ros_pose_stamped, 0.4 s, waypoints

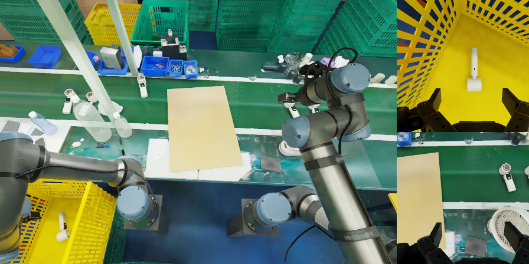R 371 -336 421, 49 2 -87, 2 -100 -1, 88. L -59 861 -79, 8 4 -100, 46 -89 0, 88. Camera -156 34 1023, 52 0 -85, 4 -100 3
right_pose: {position: {x: 0.3714, y: -0.3357, z: 0.4212}, orientation: {x: -0.967, y: -0.008, z: -0.253, w: 0.006}}
right_gripper: {position: 0.0876}
left_pose: {position: {x: -0.0587, y: 0.8606, z: -0.0792}, orientation: {x: -0.971, y: -0.236, z: -0.044, w: 0.010}}
left_gripper: {position: 0.0876}

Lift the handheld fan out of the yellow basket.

left_pose: {position: {x: -0.0303, y: 0.8449, z: -0.2652}, orientation: {x: -0.971, y: -0.236, z: -0.045, w: 0.010}}
